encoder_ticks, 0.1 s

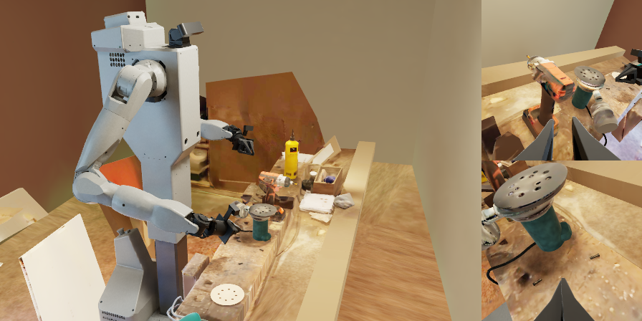R joints 18 -33 0 97 -20 -16 55, 439 -250 108, 43 80 -42, 78 -57 -28, 0. L joints -44 21 13 -129 27 15 39, 340 208 265, 71 -68 -20, -64 -74 23, 17. Camera 955 -1660 944, -32 88 -34, 94 34 0
2253,1678,2049,3151,1815,1866,2669,0,1553,2284,2200,578,2353,2215,2488,17

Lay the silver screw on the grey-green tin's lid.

2248,1673,2048,3144,1816,1862,2669,0,1549,2281,2200,575,2347,2217,2480,18
